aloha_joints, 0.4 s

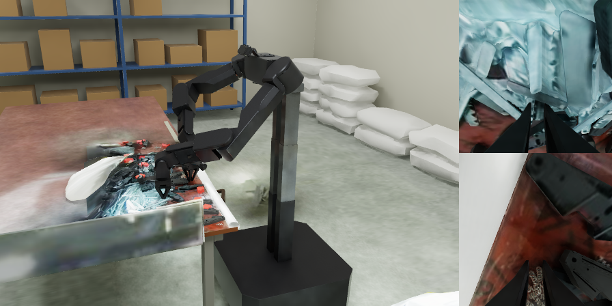R joints -62 19 113 -82 -36 30 48, 460 -61 13, 6 4 -100, 90 43 7, 15. L joints 48 -12 -70 53 68 28 -67, 616 90 17, -1 -10 -100, -14 -99 10, 14. Torso joints 51. Base. Camera 855 1685 796, -30 -89 -34, -95 32 0
[0.837, -0.209, -1.223, 0.926, 1.182, 0.488, -1.165, 0.14, -1.076, 0.336, 1.965, -1.431, -0.625, 0.517, 0.840, 0.15, 0.051, 0.000, 0.000, 0.000]

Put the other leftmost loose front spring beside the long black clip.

[0.845, -0.215, -1.224, 0.928, 1.178, 0.500, -1.172, 0.15, -1.076, 0.338, 1.956, -1.429, -0.625, 0.520, 0.842, 0.15, 0.051, 0.000, 0.000, 0.000]
